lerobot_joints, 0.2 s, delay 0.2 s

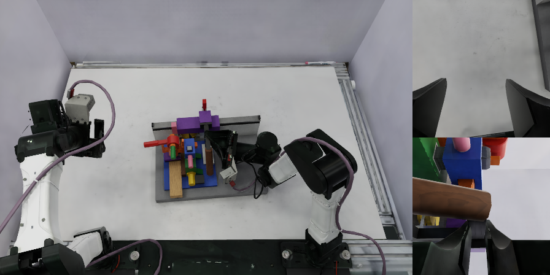R joints 30 112 34 78 -51 -90, 328 2 138, 17 99 0, 0 0 100, 16. L joints 13 63 62 -52 14 18, 266 339 201, 63 -10 -77, -16 -99 0, 74. Camera -168 9 954, 52 0 -86, -1 -100 0
{"right_j1.pos": 29.7, "right_j2.pos": 112.4, "right_j3.pos": 33.7, "right_j4.pos": 78.4, "right_j5.pos": -51.1, "right_j6.pos": -89.9, "right_grip.pos": 18, "left_j1.pos": 13.2, "left_j2.pos": 63.0, "left_j3.pos": 62.0, "left_j4.pos": -51.5, "left_j5.pos": 14.3, "left_j6.pos": 18.4, "left_grip.pos": 83}

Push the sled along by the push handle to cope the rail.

{"right_j1.pos": 33.7, "right_j2.pos": 113.0, "right_j3.pos": 35.7, "right_j4.pos": 77.6, "right_j5.pos": -50.5, "right_j6.pos": -89.8, "right_grip.pos": 0, "left_j1.pos": 13.2, "left_j2.pos": 63.0, "left_j3.pos": 62.0, "left_j4.pos": -51.5, "left_j5.pos": 14.3, "left_j6.pos": 18.4, "left_grip.pos": 83}
